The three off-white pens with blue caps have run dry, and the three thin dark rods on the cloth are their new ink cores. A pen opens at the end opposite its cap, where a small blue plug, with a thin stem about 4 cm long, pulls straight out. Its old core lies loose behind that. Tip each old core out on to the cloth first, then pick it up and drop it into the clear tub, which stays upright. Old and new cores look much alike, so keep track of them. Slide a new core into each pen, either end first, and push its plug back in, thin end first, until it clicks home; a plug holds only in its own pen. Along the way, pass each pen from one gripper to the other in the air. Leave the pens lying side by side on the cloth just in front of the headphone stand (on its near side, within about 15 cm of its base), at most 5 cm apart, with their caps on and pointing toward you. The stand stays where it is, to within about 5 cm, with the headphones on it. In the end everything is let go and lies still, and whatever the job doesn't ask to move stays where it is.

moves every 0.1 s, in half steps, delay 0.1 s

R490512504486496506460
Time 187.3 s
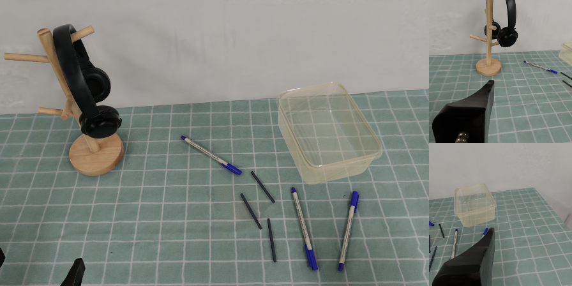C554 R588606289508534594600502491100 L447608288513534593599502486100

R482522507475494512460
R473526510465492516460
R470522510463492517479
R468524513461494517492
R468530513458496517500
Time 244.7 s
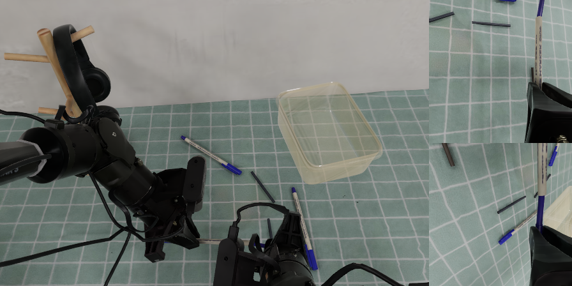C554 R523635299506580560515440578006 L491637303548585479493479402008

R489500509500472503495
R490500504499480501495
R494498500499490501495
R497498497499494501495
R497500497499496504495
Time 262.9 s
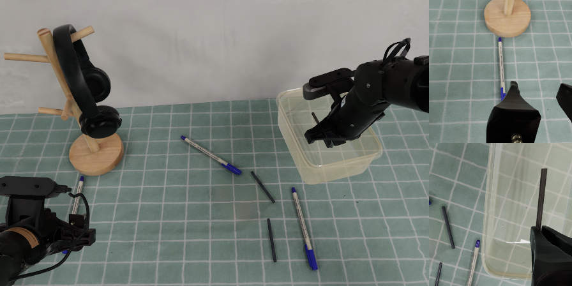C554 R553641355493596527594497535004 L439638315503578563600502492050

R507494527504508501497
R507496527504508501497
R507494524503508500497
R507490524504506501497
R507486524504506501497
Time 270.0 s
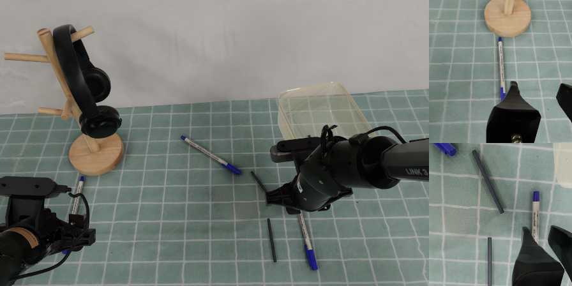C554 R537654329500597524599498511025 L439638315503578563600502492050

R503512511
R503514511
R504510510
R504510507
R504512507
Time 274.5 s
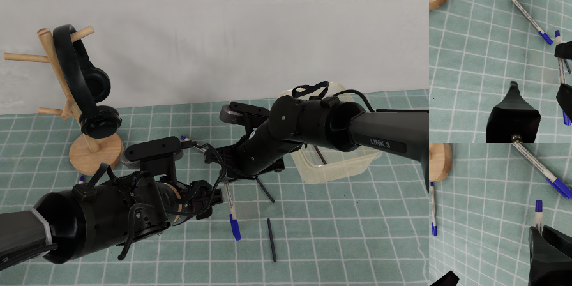C554 R501642338454588516589544514008 L490632320511588547598483508050

R475474512504496510494 L533508498501490504500
R483474511504498507494 L535508498503488503500
R486474511506498506494 L530506498501490504500
R486474511506498506494 L523508500501492504500
R486474511504498507494 L518508498501494504500
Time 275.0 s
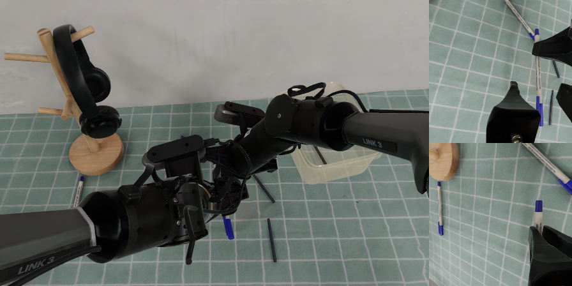C554 R499642339452586515587546515008 L497631320508587549597482515050

R487476510503498506494 L516510498501494504500
R492484506 L514508497500496506500
R496490504 L514508497500496506500
R500494503 L513508496500496506500
R500496503 L507510496
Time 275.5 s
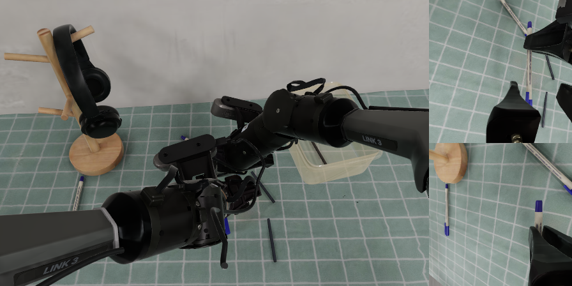C554 R497639340450585516586548516008 L501631321506586551597482519050

L503510497
L500510497
L499510496
L499510496
L497510497
L499508499
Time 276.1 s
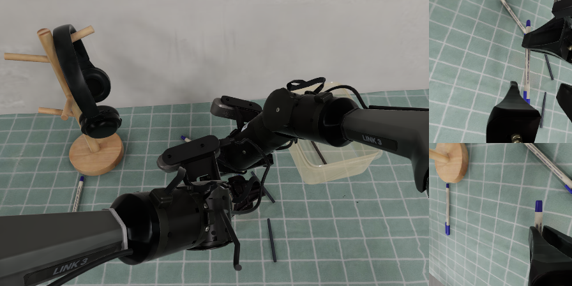C554 R497639340449585515586548516008 L502631320504586551596483520050

L499506499
hold
hold
hold
hold
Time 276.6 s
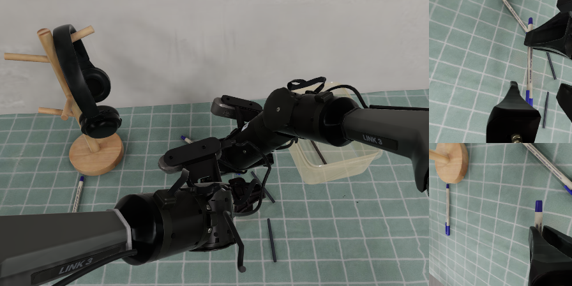C554 R497639340449585515586548516008 L502632320503586551597485520050

L502514510499500499474
L503524517499502499474
L504528521500502497487
L507524521
L507518518
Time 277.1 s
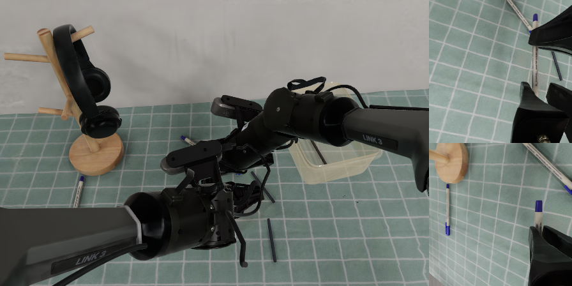C554 R497639340449585515586548516008 L501636322502587550597486519025

L506510514
L506508511
L506510511
L506514511
L506514511
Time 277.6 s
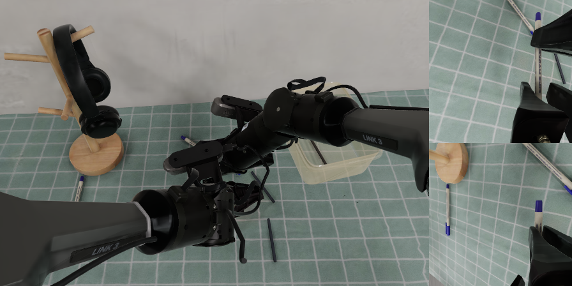C554 R497639340449585515586548516008 L502639324503586550597486519025

L506510508
L504504507
L503500506
L503500506
L503498506
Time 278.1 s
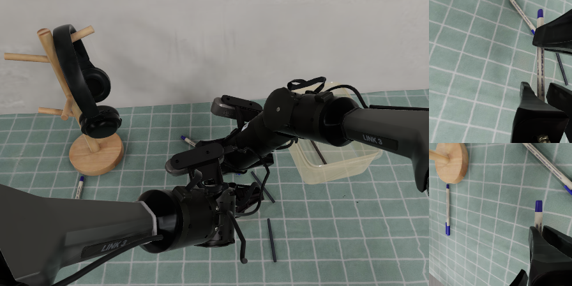C554 R497639340449585515586548516008 L502641324503586550597486519025

L503498506
L503498503
L501500501499500499476
L501500501499500499476
L500500500499500499491
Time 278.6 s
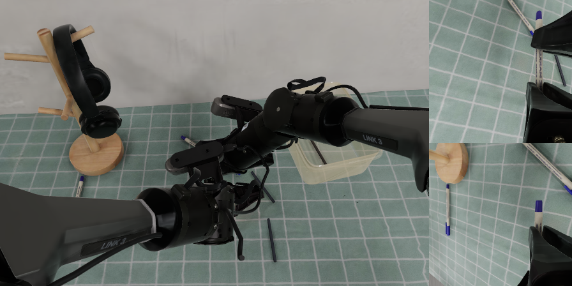C554 R497639340449585515586548516008 L502641325504586551597485519010

L499500499499500499494
L500500497499500499494
L500500497499500499494
hold
hold
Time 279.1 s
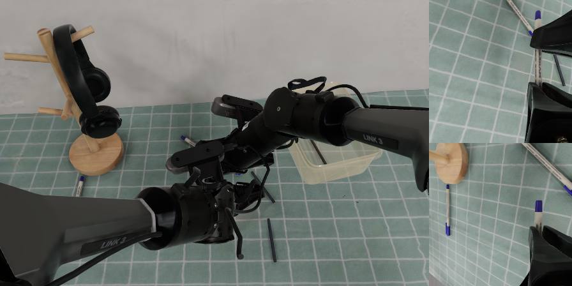C554 R497639340449585515586549516008 L503641325504586550597484518008

hold
hold
R499500499501500499514
R499500499501500499514
R500500500501500499509
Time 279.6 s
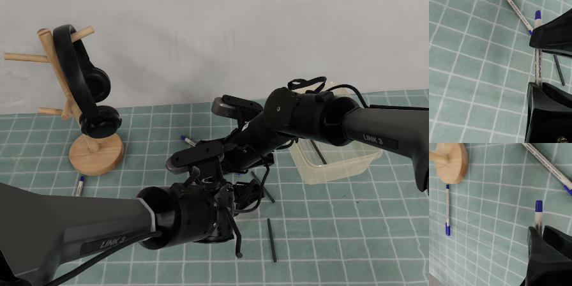C554 R497639340449585515586549516011 L503641325505586550597484519008

hold
hold
hold
R505488524506502503500
R509474548511506506500
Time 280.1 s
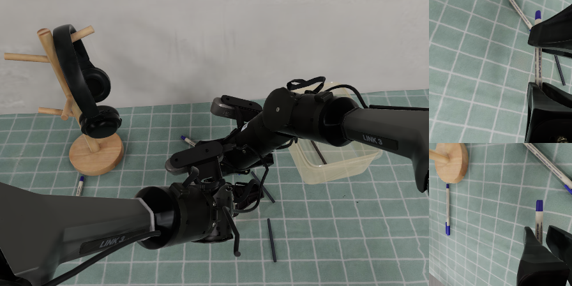C554 R497639340450585515586548516020 L503641325505587550597483519008

R529464565520504497500 L497498489497512509494
R549462570524502487500 L493498476495522517494
R547470555520502486500 L493500476493522518494
R556474538518500479500 L488500469490528521494
R565478522518496473500 L485500463489532523494
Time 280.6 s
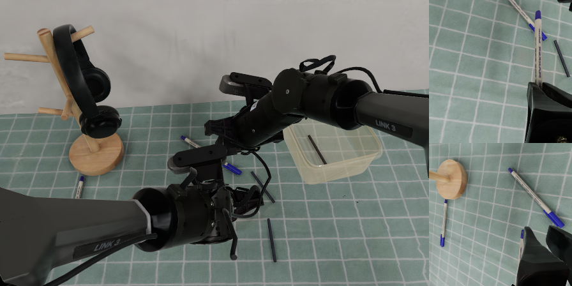C554 R503633350454585526589542521020 L502641322504588547599490510008

R574484502518492464500 L484500459486538526494
R582492485514492460500 L484500456486542526494
R580504467509490459500 L484500454485544524494
R576508454507488459500 L484500454483544523494
R572512444504486459500 L484500454482544521494
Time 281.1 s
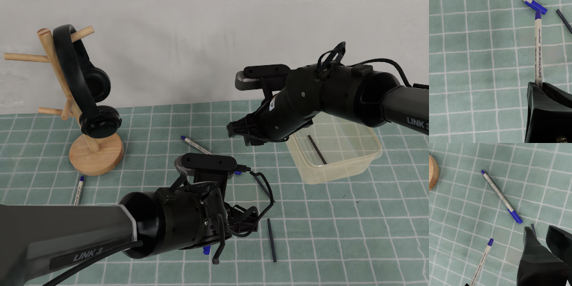C554 R517629349473590534594517530020 L499641314502593538598505483008

R569512438504484459500 L484500454480544520494
R564512437505482460500 L480500455479544516494
R562512437505482460500 L478498456478544514494
R554512439505480463500 L476498459477544512494
R549512439505478463500 L473498459477544509494
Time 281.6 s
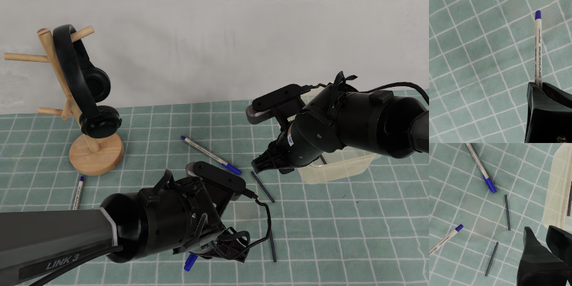C554 R528629338491593537591492541020 L496641306501597526589511455008

R542512437505474466500 L470498462476546505494
R538512439505474466500 L467498462476546502494
R530510440507472467500 L463496464475544497494
R526510442507472470500 L459496468473542493494
R522510443508470472500 L462496474474542486494
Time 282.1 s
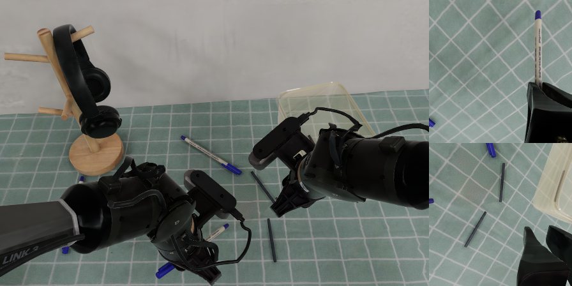C554 R534631324505590543575469558020 L489640298505600508568503427008

R518510445507468473500 L464494479477542480494
R512510445508466474500 L480494486481542476494
R509510448507466476500 L493492490484542473494
R507510448508466477500 L507492493490542470494
R505510449508466477500 L516494496493542468494
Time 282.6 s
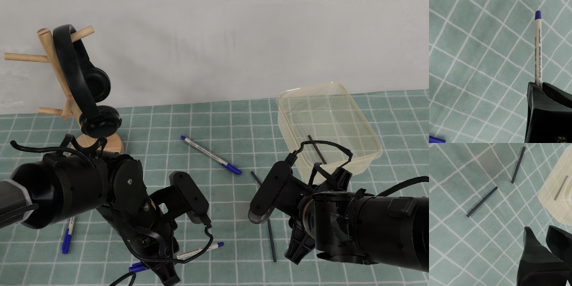C554 R535632312507587550552455572020 L482638296519598492545484412008

R504508450510466479500 L524496501495540468494
R505508452508466480500 L528496503497540466494
R500508455510464482500 L534496505500540466494
R495508456510464482500 L537496508502538466494
R480510461510466482500 L538496509505536466494
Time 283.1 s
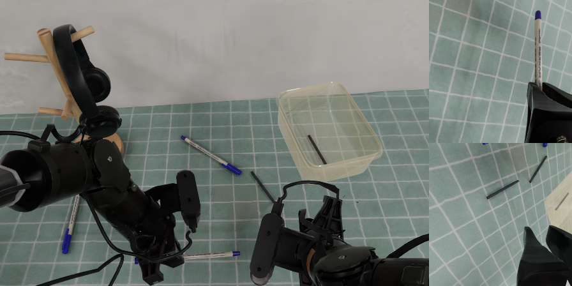C554 R533633301501583556525446580020 L486637296537592483514477404008

R470510468510472484500 L538496509505532469494
R474510478507480487500 L533496507504526476494
R476512490504490490500 L521498504501516484494
R476508499504498493500 L511498500499508493494
R477508503503500494500 L506500500
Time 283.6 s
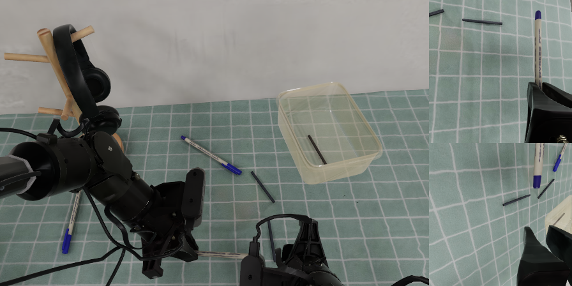C554 R526634294495581559507441581020 L491636297547586480493481402008

R484508504503502494500 L506500500
R490508504500502494500 L506500500
R492508503500502494500 L506500500
R493510501500504494500
R493510501501504493500
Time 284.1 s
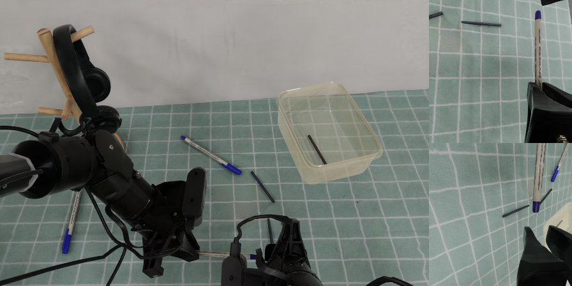C554 R521635295494580560507441580020 L491636297548585479492480402008

R497510503501504493500
R503510503501504493500
R507508501500502494500
R510508501500502494500
R510508501500504494500
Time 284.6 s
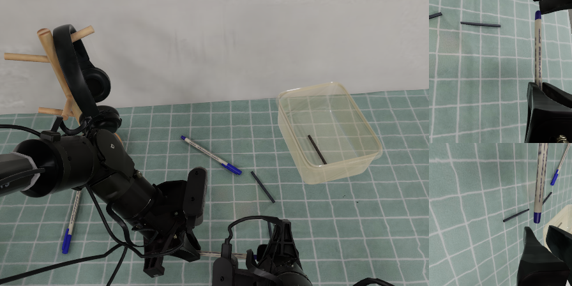C554 R518635295494580560506440580020 L492636297548585478492479403008

R510508501500504494500
R510508501500502494500
R510506501
R507504501
R506504500
R503502500
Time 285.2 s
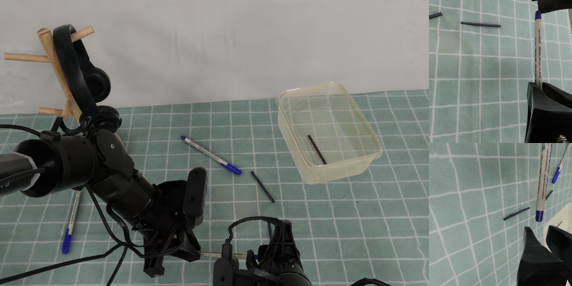C554 R519636295496580560506440580020 L492636297548585478492479403008

hold
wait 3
R492500500
R483500500
R476500502
R473498502
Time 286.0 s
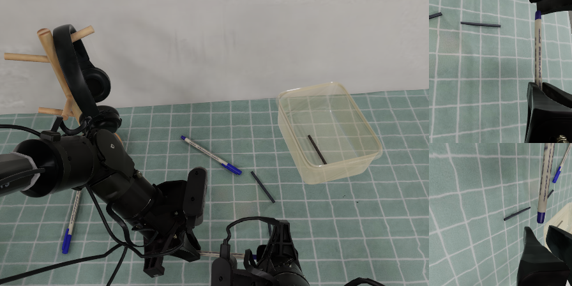C554 R518636295497580560506440580020 L492636297548585478492479403008

R480498500
R490498499
R496498499
R496498499
R496498499500500500480
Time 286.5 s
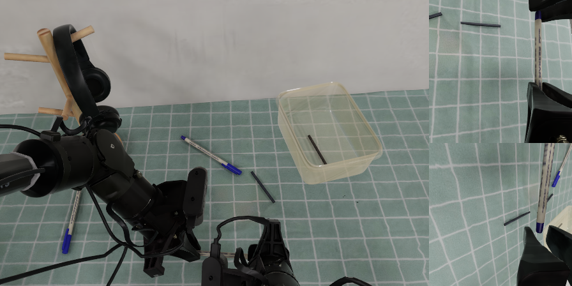C554 R516636295497580560506440580020 L492636297548585478492479403008

R496498499500500500480
R497500500500500500494
R497500500499500501495
R497500500499500501495
R497500500499500501495
R510500498 L490500502
